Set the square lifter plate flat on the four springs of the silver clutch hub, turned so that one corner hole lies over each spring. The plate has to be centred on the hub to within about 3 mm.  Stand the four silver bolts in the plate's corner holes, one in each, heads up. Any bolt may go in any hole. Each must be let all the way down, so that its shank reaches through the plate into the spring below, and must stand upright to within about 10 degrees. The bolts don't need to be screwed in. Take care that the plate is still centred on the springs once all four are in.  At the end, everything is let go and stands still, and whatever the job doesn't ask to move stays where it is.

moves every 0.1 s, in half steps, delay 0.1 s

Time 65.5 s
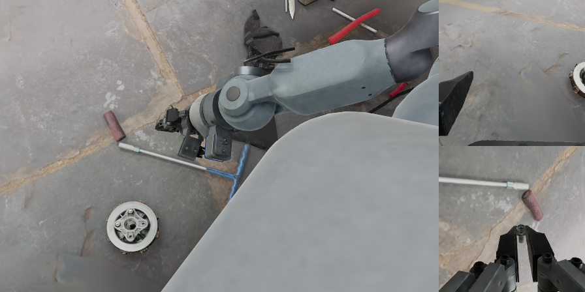C572 R465773348439578513422438505010e589666344 L430742246444558559572499570102e530665139

R486486446472524516492
R487488448472522513492
R486490444469522513492
R484490448469522513492e517528459
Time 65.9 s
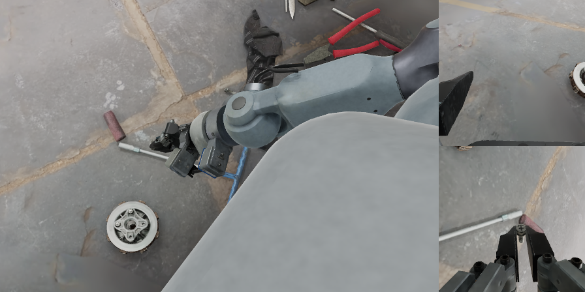C572 R463771337433574508431435531010e592670338 L430742246444558559572499570102e530665139

R487494445469522513492e518528456
R487494445468522512492
R487494445467520510492
R486494446467518510492
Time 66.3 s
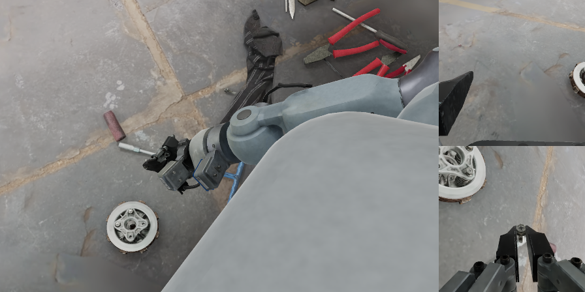C572 R460770326428569502444440556010e595675331 L430742246444558559572499570102e530665139

R486496446467518510492
R487500448465518509492
R488502449465518506492
R490504451465518506492
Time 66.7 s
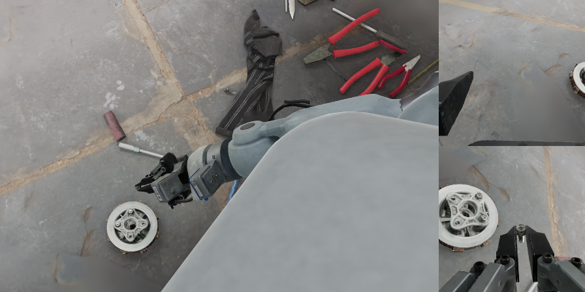C572 R457769314423564495456453577010e596679323 L430742246444558559572499570102e530665139

R487504448465518506492
R488510449464516504492
R488510449464516504492
R490516454463516503492
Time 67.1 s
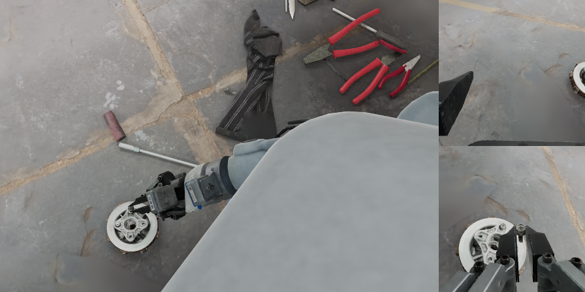C572 R454769303420558489468473591010e596684315 L430742246444558559572499570102e530665139

R491518452467514502492
R495516473480508501492
R497520481484506500491
R498524488483506499491
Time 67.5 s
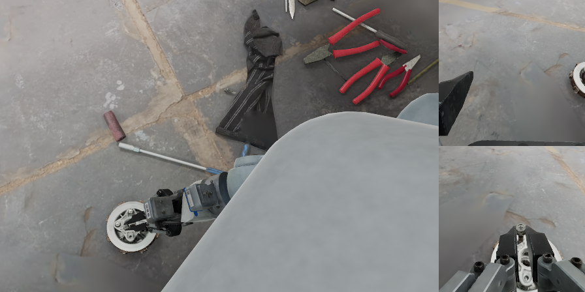C572 R452771295417554484475492597010e594688308 L430742246444558559572499570102e530665139

R498524486484506500491
R499516496492504499491e494508481
R500514500
R500516503
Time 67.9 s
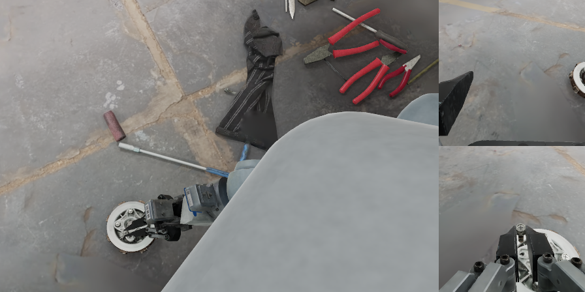C572 R451775292417553482478500598010e593689305 L430742246444558559572499570102e530665139

R501518502
R498512501
R500512500
R500514500
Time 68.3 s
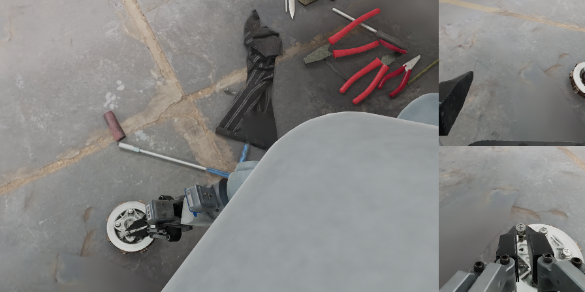C572 R452777293417553482479501598010e592690304 L430742246444558559572499570102e530665139

R500510500
R497504500
hold
hold
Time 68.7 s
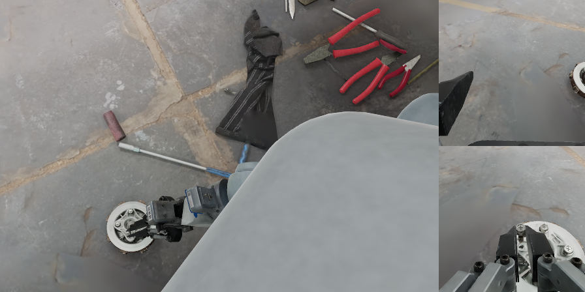C572 R452779293417553482479501598010e591691304 L430742246444558559572499570102e530665139

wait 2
R500504500
R501510502
R503514503
R501514502
R500512500
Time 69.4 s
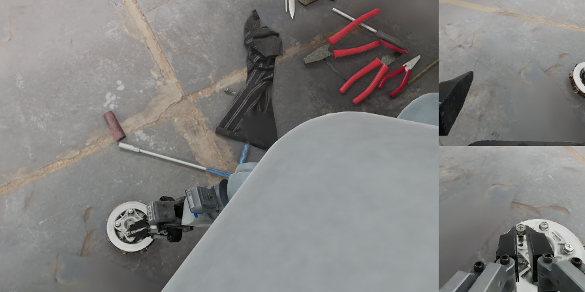C572 R452781293417553482479500598010e590691304 L430742246444558559572499570102e530665139

R500510500
R500510500
R500510500
R500508500
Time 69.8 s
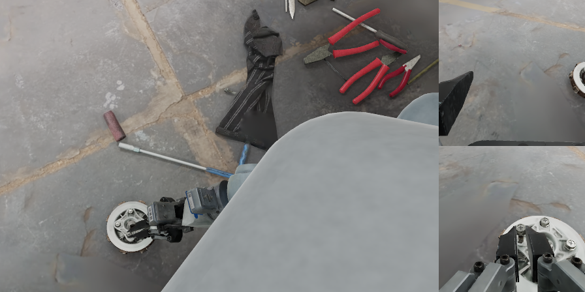C572 R452783293417553482479500598010e589691304 L430742246444558559572499570102e530665139

R501506502
hold
hold
hold
